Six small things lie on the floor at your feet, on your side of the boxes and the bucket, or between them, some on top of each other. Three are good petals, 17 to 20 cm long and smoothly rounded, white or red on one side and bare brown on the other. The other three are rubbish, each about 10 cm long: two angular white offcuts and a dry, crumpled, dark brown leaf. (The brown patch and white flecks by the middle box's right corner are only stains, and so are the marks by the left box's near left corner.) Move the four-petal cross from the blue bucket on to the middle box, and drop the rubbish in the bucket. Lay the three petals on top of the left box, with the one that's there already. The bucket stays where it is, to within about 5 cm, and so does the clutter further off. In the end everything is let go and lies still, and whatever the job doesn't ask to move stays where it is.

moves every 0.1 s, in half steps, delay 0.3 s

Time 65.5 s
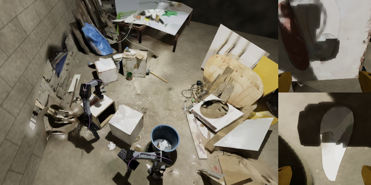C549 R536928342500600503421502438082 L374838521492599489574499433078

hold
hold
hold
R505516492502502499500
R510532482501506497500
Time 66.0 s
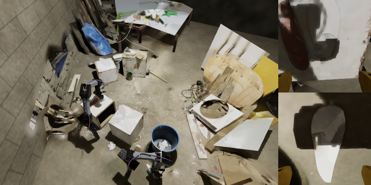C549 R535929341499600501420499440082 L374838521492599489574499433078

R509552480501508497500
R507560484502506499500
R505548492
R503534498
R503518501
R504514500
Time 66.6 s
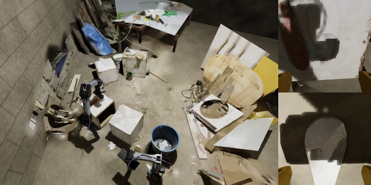C549 R536938338499600501418500443082 L374838521492599489574499433078

R503512501
R503512501
R503512501
R503512501
R503512501
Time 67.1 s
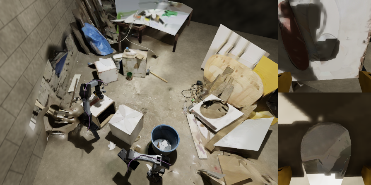C549 R536941338499600501418500443082 L374838521492599489574499433078

R503512501
R503512501
R503512501
R503512501
R503512501
R503512501
R503512501
R503512501
R503512501
R503512501
R503508501
R503502501
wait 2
R503504501500498500495
R503504501500498500495
R500504500500498500492
R497502499500500500492
R497502499500500500492
R497502499500498500492
R496502500500498500492
R496502500500498500492
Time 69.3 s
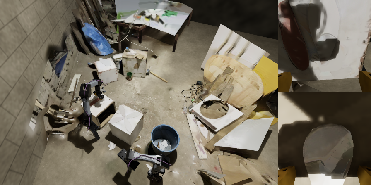C549 R537941338500600501418501443070 L374838521492599489574499433078

R496502500500500500492
R496502500501500502492
R496500500501500502492
R496500500501500502492
R494500502501498502492
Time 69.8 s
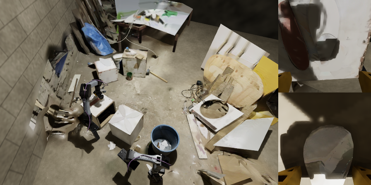C549 R537941338500600501418501443056 L374838521492599489574499433078

R494500502501498502492
R494500502501498502495
R494500502501500502495
R494500502501500502506
R494500502
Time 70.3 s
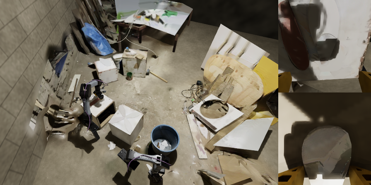C549 R537941338500600501418501443050 L374838521492599489574499433078

R494500502
R494500502
R497500502
R497500502
R497500502
R495500503
R497500502
hold
R497494502
R495486503
R503466501499498498500
R509446499
R520432509497490488500
R552422515494482475500
R543428549494466468500
R521442582494452468500
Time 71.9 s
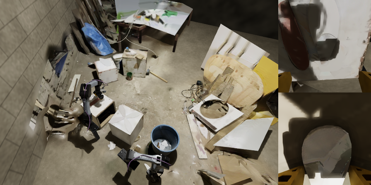C549 R530939339495600502418497443050 L374838521492599489574499433078

R476454615500438474500
R448462632505432478500
R426468634512426481500
R408476639516422485500
R385482622519416493500
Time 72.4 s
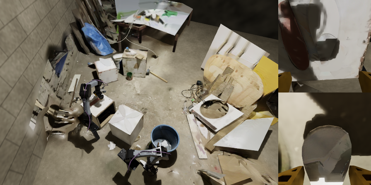C549 R520930353498600500436499423050 L374838521492599489574499433078

R371482607518410498500
R378482584518406498500
R382484568516404499500
R390486546514402500500
R392486528510400501500
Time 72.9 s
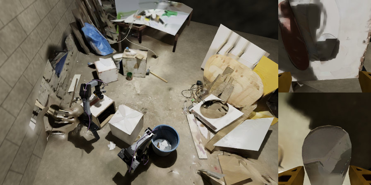C549 R493927373498600501500501400050 L374838521492599489574499433078

R403486511504398502500
R408488501500392500500
R420488496494386499500
R425488493489378498500
R433490514488374496500
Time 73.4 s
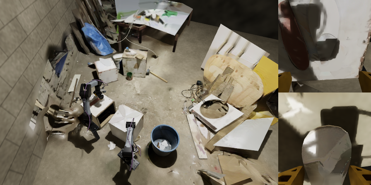C549 R470926378497600501568503426050 L374838521492599489574499433078

R435492543492372498500
R434494572497380502500
R439494579497386502500
R442500584504410502500
R441504587508430505500
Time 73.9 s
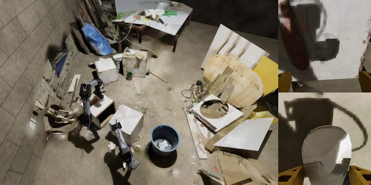C549 R456927375500600492600499497050 L374838521492599489574499433078

R450510574513462506500
R457514567516486507500
R471518544512496504500
R483526525508500502500
R491528513
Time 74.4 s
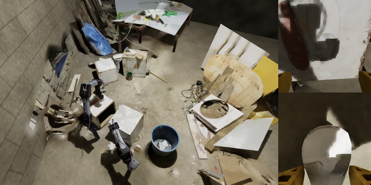C549 R446930388500600495591502540050 L374838521492599489574499433078

R490526511
R486520519506500501500
R483516522507500503500
R483512522507500503500
R487510517506500501500
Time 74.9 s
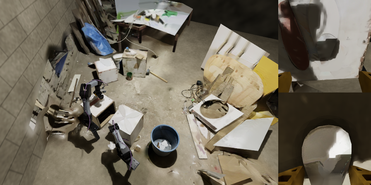C549 R445936390500600496591502541050 L374838521492599489574499433078

R487504517
R487500517506500501500
R487496517506500501500
R487496517506500501500
R487496517
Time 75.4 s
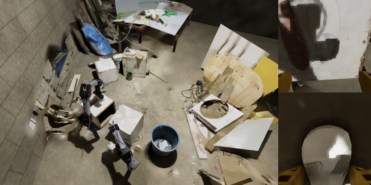C549 R445940390500600497591502541050 L374838521492599489574499433078

R487496517506500501500
R488496515
R491496513
R491496513
R493496511
R493496511
R493496511
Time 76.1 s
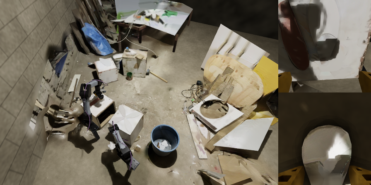C549 R444940391500600498591501541050 L374838521492599489574499433078

R495496510
R495496510
R495496510
R494496509
R494496509
R494496509
R495498508
R498498504
hold
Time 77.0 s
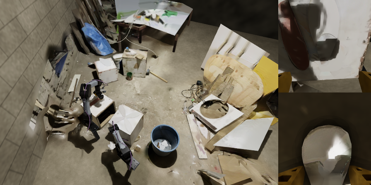C549 R444939392500600498591501541050 L374838521492599489574499433078

hold
hold
R500498500500500500515
R500498500500500500515
R502496499500500500510
R502494496
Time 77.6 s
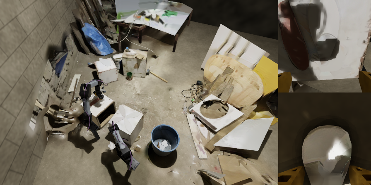C549 R443939392499600499591501541052 L374838521492599489574499433078

R506468491498506497500
R512444485496514493500
R491436501499528491500
R470442519505540490500
R429466545514544491500
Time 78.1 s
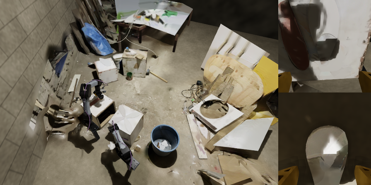C549 R443936393499600500592501540064 L374838521492599489574499433078

R405482560520546494500
R398498567522538498500
R402500566521528503500
R430500547514516503500
R451504531508504502500
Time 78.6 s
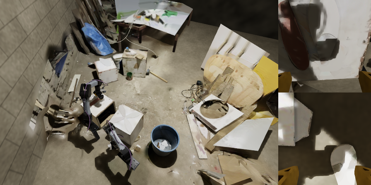C549 R427927404499599512597498523064 L374838521492599489574499433078

R482508509
R502512496498500494500
R516514488496502493500
R519516488495502492500
R519514488496502493500
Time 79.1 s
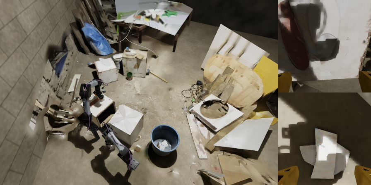C549 R411926415493597523598503518064 L374838521492599489574499433078

R517514489496502493500
R514514489497502495500
R512514490
R512512490
R512512490
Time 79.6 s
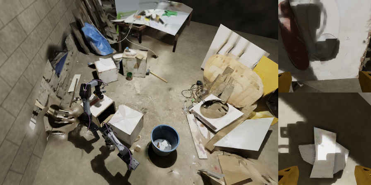C549 R411926414494597523599502517064 L374838521492599489574499433078

R511512491
R507508493
R503502498
hold
hold
